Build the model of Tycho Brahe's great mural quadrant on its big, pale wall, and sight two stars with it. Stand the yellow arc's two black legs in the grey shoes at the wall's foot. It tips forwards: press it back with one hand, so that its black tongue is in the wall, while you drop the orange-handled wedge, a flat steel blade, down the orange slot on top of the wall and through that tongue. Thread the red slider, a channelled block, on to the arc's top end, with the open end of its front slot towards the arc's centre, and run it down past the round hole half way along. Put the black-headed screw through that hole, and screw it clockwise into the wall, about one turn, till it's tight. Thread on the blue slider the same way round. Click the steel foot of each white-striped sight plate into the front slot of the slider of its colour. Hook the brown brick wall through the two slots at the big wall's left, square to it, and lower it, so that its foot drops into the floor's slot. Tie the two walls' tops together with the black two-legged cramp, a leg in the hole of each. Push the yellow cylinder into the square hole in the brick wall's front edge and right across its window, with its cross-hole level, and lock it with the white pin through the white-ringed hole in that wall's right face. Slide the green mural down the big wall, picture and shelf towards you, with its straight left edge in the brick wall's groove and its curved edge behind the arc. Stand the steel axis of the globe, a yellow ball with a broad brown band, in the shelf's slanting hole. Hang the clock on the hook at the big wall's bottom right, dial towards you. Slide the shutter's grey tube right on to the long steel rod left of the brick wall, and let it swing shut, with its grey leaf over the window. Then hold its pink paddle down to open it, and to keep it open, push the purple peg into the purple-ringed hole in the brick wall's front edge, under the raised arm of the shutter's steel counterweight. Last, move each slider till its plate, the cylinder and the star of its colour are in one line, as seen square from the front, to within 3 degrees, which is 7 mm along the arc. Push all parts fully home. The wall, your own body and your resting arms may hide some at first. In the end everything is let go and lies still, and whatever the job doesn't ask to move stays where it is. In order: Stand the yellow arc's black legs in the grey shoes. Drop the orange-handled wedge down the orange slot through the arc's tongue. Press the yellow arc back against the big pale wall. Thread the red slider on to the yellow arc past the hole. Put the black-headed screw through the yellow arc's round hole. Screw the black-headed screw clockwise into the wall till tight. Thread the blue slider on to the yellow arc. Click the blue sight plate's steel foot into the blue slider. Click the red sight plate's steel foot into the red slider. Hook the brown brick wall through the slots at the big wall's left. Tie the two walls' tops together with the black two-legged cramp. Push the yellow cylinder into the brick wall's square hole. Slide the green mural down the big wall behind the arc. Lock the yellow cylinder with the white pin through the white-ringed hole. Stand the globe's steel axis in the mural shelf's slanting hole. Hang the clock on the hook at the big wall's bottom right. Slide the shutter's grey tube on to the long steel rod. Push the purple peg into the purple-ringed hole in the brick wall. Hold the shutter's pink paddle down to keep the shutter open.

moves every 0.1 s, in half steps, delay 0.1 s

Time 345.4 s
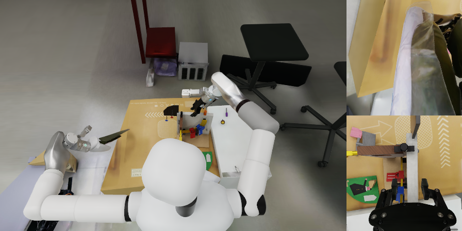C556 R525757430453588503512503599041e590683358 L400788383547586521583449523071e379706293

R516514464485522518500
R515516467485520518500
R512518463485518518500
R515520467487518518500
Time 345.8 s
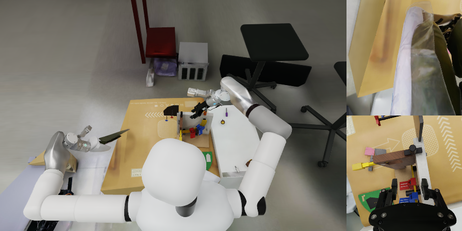C556 R525755424438579504525514596041e600683353 L400788383547586521583449523071e379706293

R512520463485518518500
R513520465485518518500
R512522463485518518500
R512526463485518518500
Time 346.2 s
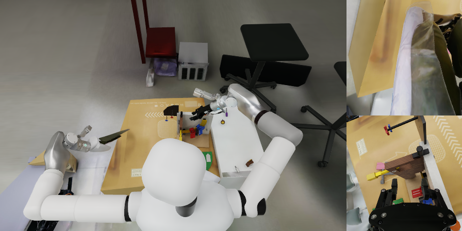C556 R525753419426567508533526591041e609685347 L400788383547586521583449523071e379706293

R511526460484520519500
R508524459482522522500
R507524457481520524500
R508528454481520524500
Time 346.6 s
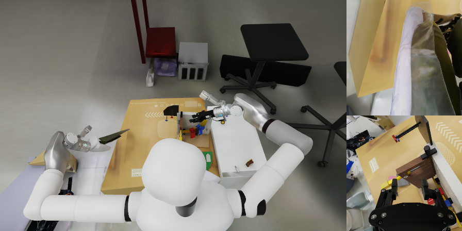C556 R524751413416553514540541582041e618689340 L400788383547586521583449523071e379706293

R507532455482520522500
R504532454482520522500
R504536454480520520500
R504538454480518520500
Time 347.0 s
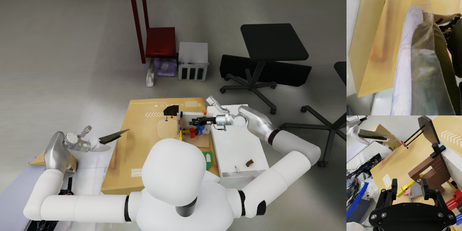C556 R523750407410537524542556571041e624693332 L400788383547586521583449523071e379706293

R502538454482516520500
R500540455482516520500
R498542456484516519500
R498544456483514517500
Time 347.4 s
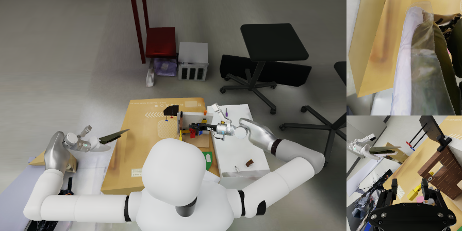C556 R522751402408522533539569561041e628698327 L400788383547586521583449523071e379706293

R497546456483512517500
R495544457483514517500
R491548454483512517500
R491548454483510517500
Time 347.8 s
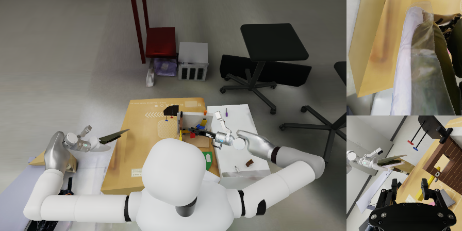C556 R521753398410511542533579551041e629702325 L400788383547586521583449523071e379706293

R489550455484510515500
R488550456484508515500
R482554451483508517500
R479558450482510520500
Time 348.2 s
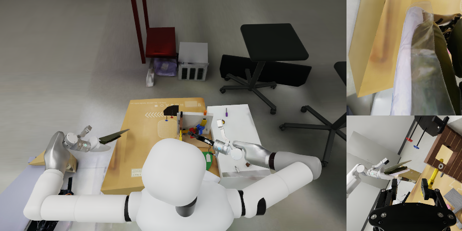C556 R520757394414501551526587542041e628707326 L400788383547586521583449523071e379706293

R475562443479510523500
R473564444479512525500
R472562448479512523500
R472556453480510520500
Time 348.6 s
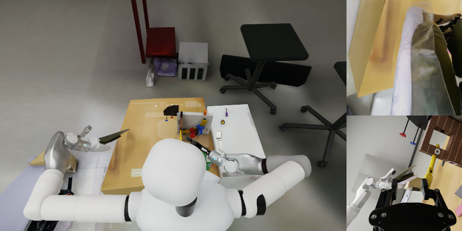C556 R516765388422491562512595529041e624716330 L400788383547586521583449523071e379706293

R473548461482510520500
R471544464481510518500
R474538469482508515485
R476534475482508515485
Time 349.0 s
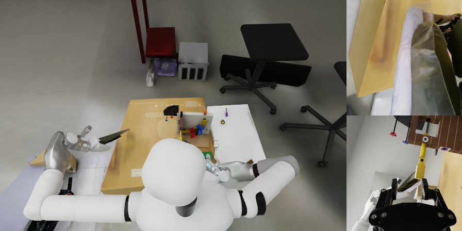C556 R513770386431487571501598518037e618725333 L400788383547586521583449523071e379706293

R477532483483508513476
R475528484485506510484
R480522486486504509491
R482520485488502507485
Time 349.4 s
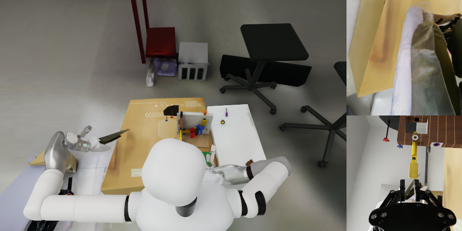C556 R510772387438488577492599509014e614731335 L400788383547586521583449523071e379706293

R484520485489502504486
R482520485489502506494
R481520484489502506500
R483520483491502505500
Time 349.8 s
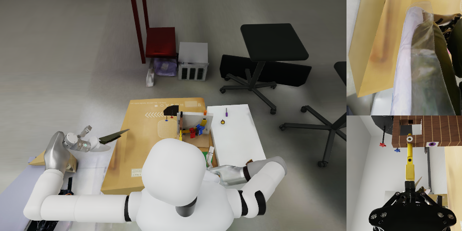C556 R508773388442490581488599504000e611733336 L400788383547586521583449523071e379706293

R487518481494498502500
R490516480
R493514481
R493514481
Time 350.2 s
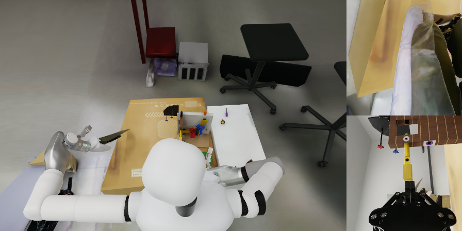C556 R508774388443490582486599502000e610735336 L400788383547586521583449523071e379706293

R493514481
R493514481
R494512483
R496508489
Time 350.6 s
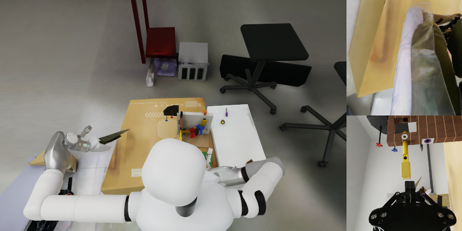C556 R507775387442491581487599502000e610735336 L400788383547586521583449523071e379706293

R498504494
R498504494
R498504494
R498504494
R498504494
R499504496
R499502498
hold
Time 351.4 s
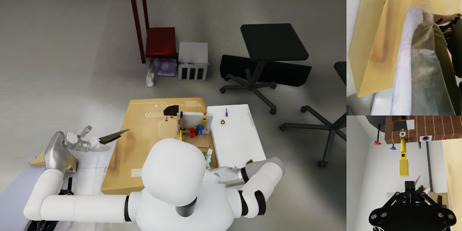C556 R507775387442491581487599501000e610735336 L400788383547586521583449523071e379706293

hold
R497496503498502501500
R495490508
R492484512500504500500
R491480516499504498500
R493486509
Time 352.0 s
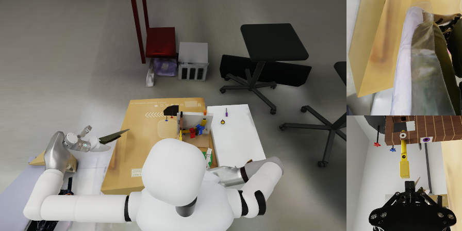C556 R506774388444494583488599500000e609735336 L400788383547586521583449523071e379706293

R498490505
R498496501
R499496503
R499496503
R501496502
R501496502
R501496502
R501496502
R501496502
R499496503
hold
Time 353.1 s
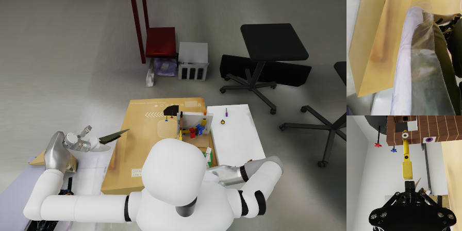C556 R505773389444493582488599500000e609735337 L400788383547586521583449523071e379706293

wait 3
R500498506
R500498511
R501496515
R499498515
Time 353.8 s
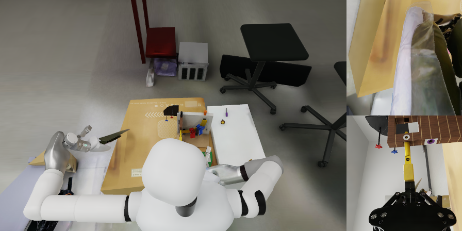C556 R505773390444493582488599500000e609734337 L400788383547586521583449523071e379706293

R499498515
R499498515
R499498515
R499498515
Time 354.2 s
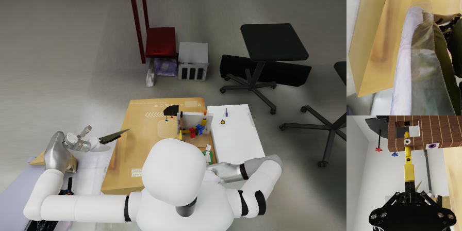C556 R505772393444493583488599500000e609733338 L400788383547586521583449523071e379706293

R499498509
R499500509
R500500511
R500498511
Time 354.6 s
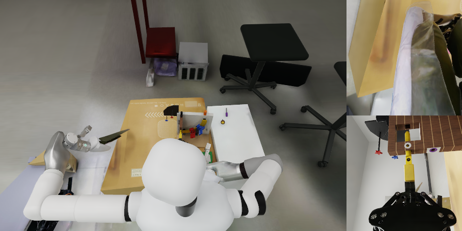C556 R505772395444493583488599500000e609733339 L400788383547586521583449523071e379706293

R500498504
hold
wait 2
R500500504
R499500509
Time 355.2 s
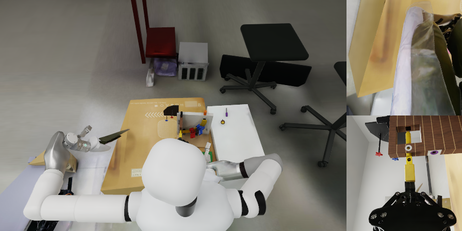C556 R505772396444493583488599500000e608733339 L400788383547586521583449523071e379706293

R498500511
R498498511
R500498511
R500498513
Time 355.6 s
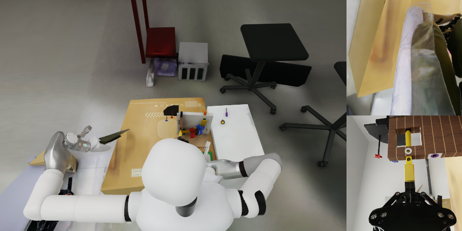C556 R505772398444493583488599500000e608732340 L400788383547586521583449523071e379706293

R501500508
hold
hold
hold
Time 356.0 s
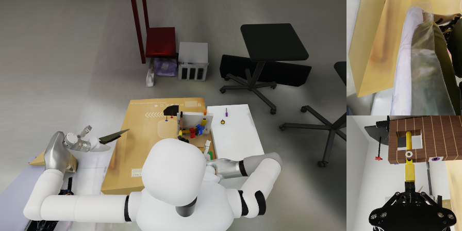C556 R505772399444493583488599500000e608732340 L400788383547586521583449523071e379706293

R500500504
R501500508
R502500510
R500500511
R499500509
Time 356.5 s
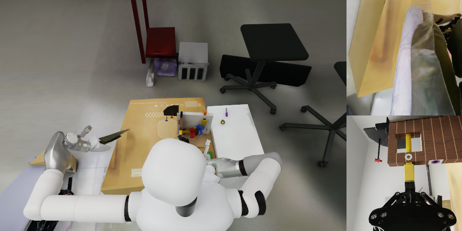C556 R505772401444493583488599500000e608732341 L400788383547586521583449523071e379706293

R499498509
R500498506
R502498506
R504498505
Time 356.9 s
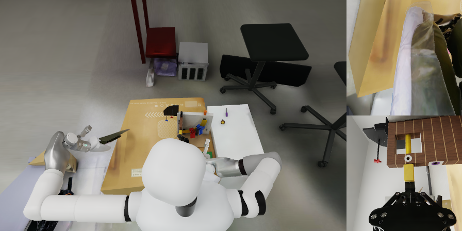C556 R505772401443493582488599500000e608732340 L400788383547586521583449523071e379706293

R504498505
R503498503
R501498504
R501498504
R503500503
R503500503
R503498503
R503500503
R503500503
R503498503
R519498482502502499514
R535496461502502499506
R557502459498500501514
R569500468496500501509
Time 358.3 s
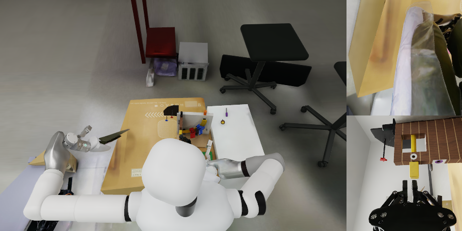C556 R510770397444491582487599501007e612730337 L400788383547586521583449523071e379706293

R567498479497502499508
R563494479499500498516
R564492478499500498515
R563496481499502498510
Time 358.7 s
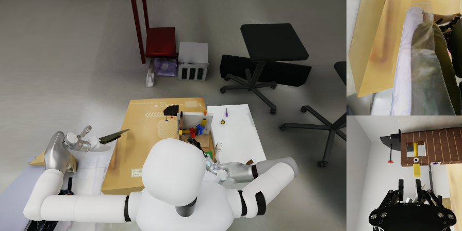C556 R523769392444492583487599500028e621725330 L400788383547586521583449523071e379706293

R540498487
R532498488499500498514
R529496487500498500514
R533498490499500498510
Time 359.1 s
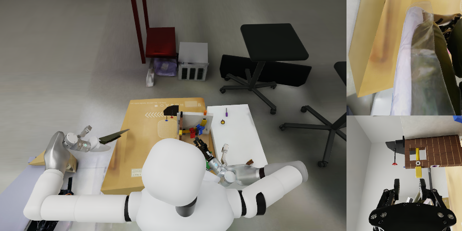C556 R531768390444492582487599501041e625720325 L400788383547586521583449523071e379706293

R527500492
R522498492
R518500491
R514500493
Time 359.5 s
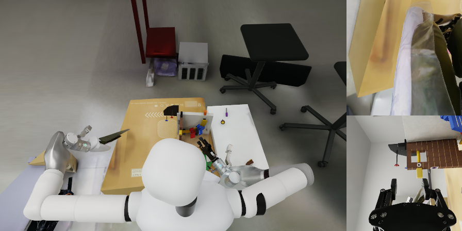C556 R535767389444492583488599501043e628718321 L400788383547586521583449523071e379706293

R512500493
R512500493e509500479
R512502493e509500478
R513504495
